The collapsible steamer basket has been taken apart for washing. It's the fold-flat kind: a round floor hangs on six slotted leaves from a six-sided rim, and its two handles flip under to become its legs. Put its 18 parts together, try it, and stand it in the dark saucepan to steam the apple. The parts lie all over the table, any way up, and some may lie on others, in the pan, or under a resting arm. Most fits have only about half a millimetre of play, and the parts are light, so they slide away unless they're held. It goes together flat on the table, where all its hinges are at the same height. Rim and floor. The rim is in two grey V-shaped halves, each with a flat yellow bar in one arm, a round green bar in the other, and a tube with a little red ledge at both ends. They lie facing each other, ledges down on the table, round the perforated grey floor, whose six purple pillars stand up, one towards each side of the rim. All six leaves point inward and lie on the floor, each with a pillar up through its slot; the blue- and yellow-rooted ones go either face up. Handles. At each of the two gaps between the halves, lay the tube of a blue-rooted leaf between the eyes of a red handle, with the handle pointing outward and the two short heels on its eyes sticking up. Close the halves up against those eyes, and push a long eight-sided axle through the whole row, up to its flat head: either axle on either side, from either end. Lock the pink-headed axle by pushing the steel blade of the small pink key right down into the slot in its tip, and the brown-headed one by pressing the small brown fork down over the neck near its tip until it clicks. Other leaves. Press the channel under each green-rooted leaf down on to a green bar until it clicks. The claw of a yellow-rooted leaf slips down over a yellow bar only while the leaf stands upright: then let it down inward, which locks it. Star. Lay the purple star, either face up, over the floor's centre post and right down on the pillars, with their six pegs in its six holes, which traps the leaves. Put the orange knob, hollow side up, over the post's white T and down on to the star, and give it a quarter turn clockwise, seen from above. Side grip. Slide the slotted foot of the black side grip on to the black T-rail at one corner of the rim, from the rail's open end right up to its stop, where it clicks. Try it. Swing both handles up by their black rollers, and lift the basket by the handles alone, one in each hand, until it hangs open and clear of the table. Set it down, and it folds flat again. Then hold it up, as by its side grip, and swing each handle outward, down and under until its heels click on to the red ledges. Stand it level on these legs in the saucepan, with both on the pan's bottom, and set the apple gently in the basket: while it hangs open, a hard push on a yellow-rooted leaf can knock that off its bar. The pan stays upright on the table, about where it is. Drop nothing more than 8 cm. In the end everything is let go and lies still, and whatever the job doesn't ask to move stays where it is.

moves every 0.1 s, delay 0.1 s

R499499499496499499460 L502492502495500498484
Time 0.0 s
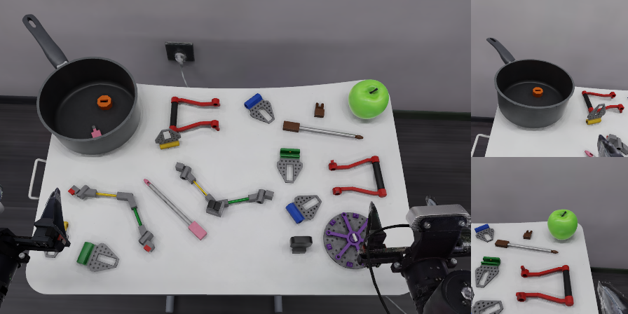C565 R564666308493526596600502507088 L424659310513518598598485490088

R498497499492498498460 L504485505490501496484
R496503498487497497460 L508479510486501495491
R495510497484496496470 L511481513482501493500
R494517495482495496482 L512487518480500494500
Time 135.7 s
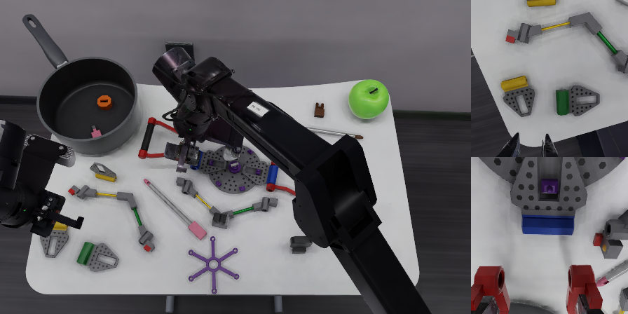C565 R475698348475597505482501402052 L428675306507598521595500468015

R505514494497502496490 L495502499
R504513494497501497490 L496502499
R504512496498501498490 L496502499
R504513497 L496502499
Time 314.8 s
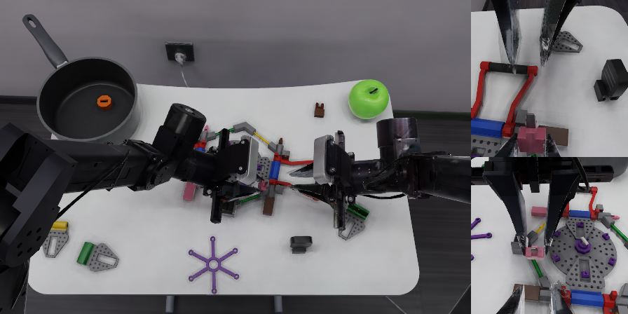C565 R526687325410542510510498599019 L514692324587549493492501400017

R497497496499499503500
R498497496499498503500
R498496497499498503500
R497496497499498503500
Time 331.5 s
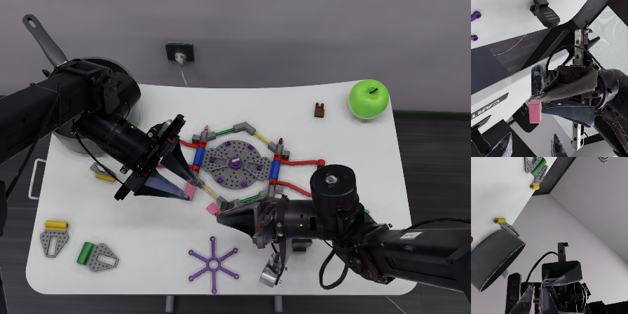C565 R494674304405530510470425441005 L485669313580541456560437549026

R500502503
R500501503
R500501503
R500502503
R500502503
R501501503 L506503495499499500500
R501501504 L510505490499498501500
R500502503 L512505490
R500502503 L509502496
R500501503 L507503498
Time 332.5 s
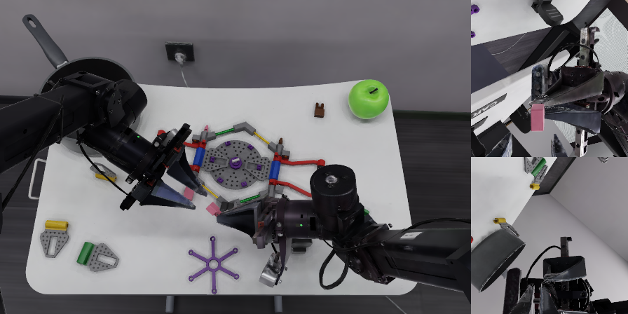C565 R494674304405530510470425441005 L488670310580542457560438551026

R500501503 L507504498
R501502503 L508504497
R501502504 L508503498
R500501503 L508503498
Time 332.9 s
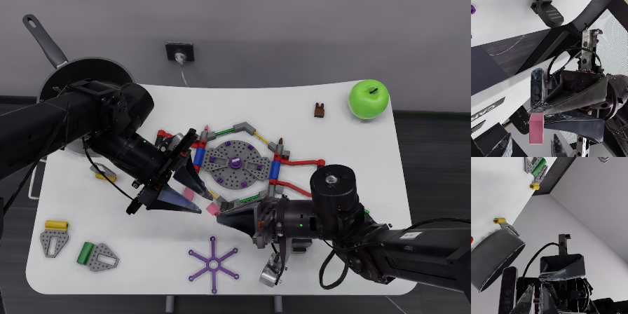C565 R494674304405530510470425441005 L490672308580542457560439552026

R500501503 L508503498
R501502503 L506502499
R501502503 L503501500
R500501503
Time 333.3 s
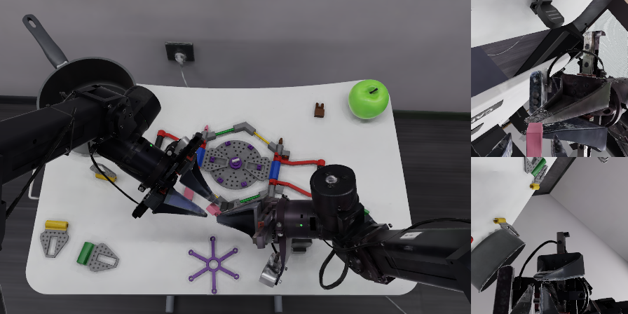C565 R494674304405530510470425441005 L492673308580542457560439552026

R500501503
R500502503
R500502503 L501500501501500500474
R500501503 L501500500501500500474
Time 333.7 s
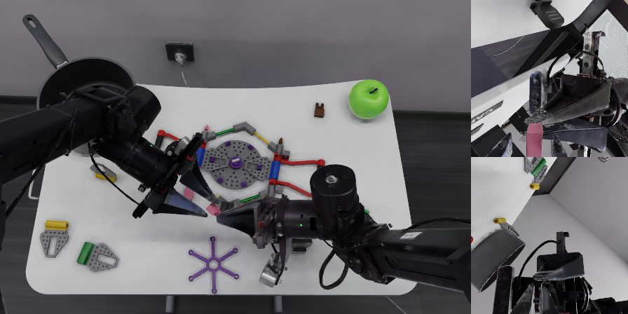C565 R494674304405530510470425441005 L492673308580542457560438551013

R501501504 L501500500500500500488
R501502504 L501500500501500501491
R500502503 L501500500501500501491
R500501503 L501501500501500500491
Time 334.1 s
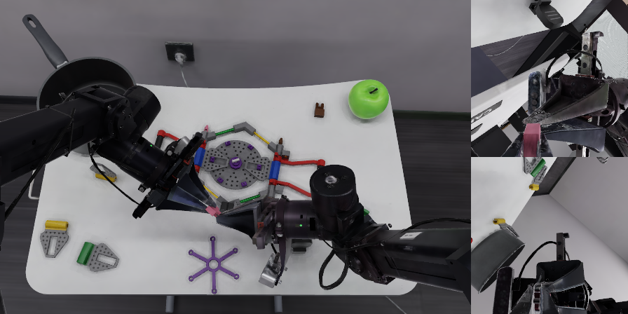C565 R494673304405530510470425441005 L492672308580542458560439552009

R501502504
R501502504
R500501503
R500501503
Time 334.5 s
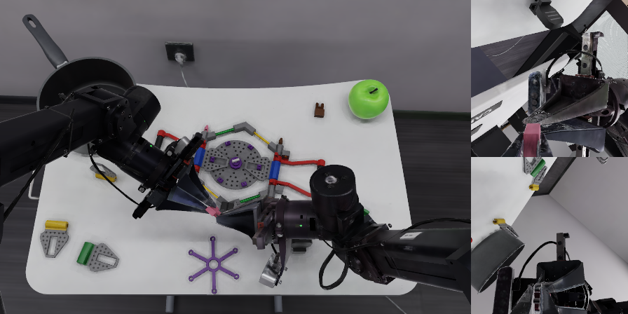C565 R494674304405530510470425441005 L492673308580542458559439552009

R500502504
R501501504
R501501504
R500501504
R500501503
R500501504
R500501504
R500501504
R500501504
R500501504
R501501504
R501501504
R500501504
R500501503
R500501504
R500501504
R500500504
R500500504
R501501504
R501501504
R500500503
R500500503501502499514
R500501503501502499514
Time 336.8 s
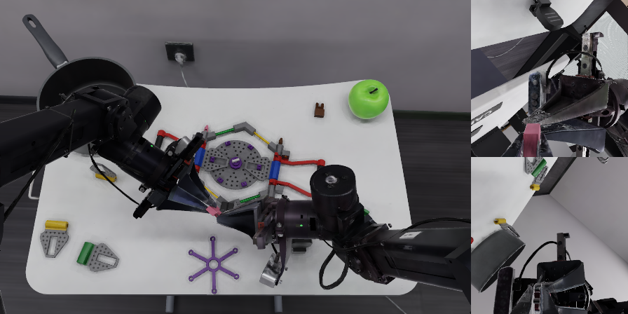C565 R495674304405530510470425441007 L493673308580543458560438552009

R501501504500502499511
R501500503 L498500502
L498500502
hold
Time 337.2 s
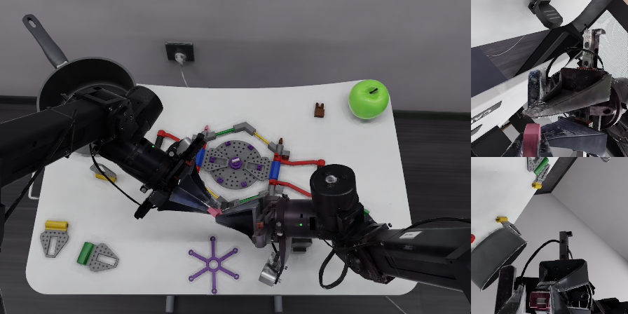C565 R495674305405530511469426441017 L493672307580542458560438551009

hold
R505499500
R509497499
R511498498
R510499497
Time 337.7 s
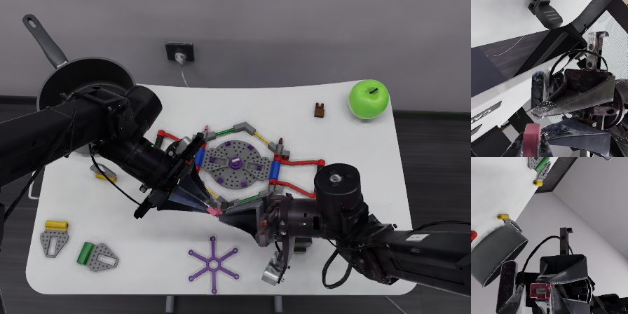C565 R497673305406531513468426441017 L493672308580542458559438552009

R508499497
R508499496
R508499496
R507499497
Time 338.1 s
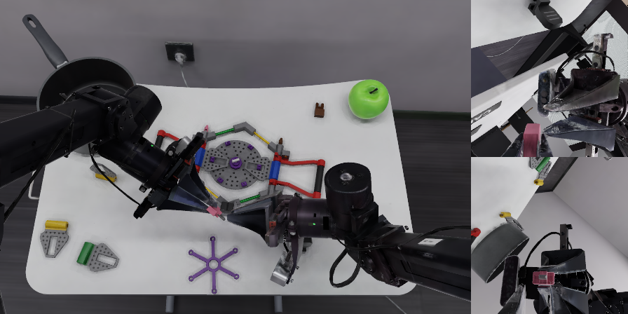C565 R500672305406531513468426441017 L493672308580542458559438552009

R504500497
R502501497
R501501497
R501501498
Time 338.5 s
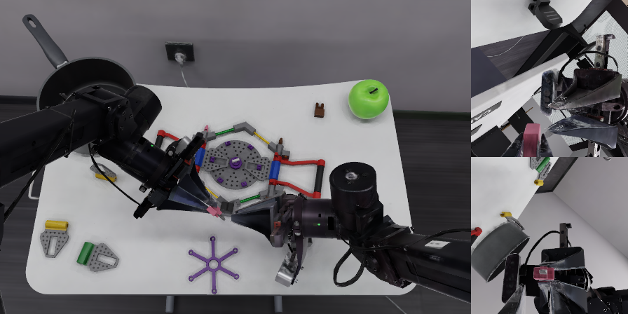C565 R501671305406531512468426441017 L493672308580542458559438552009

R501501498
R501501498
R500501498
R500501498
R500501498
R501501498
R501501498
R500501498
R500501498
R500501498
R500501498
R500501498
R500501498
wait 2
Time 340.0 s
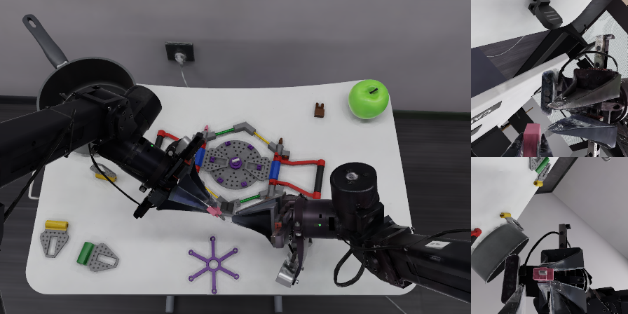C565 R501672304406531512468426441017 L493673308580542458559438552009

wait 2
R510497499 L500502504504502503492
R519494498 L501504509508503505492
R517494502497503498500 L501510515512504508492
R511496507492506496500 L501516517515505510492
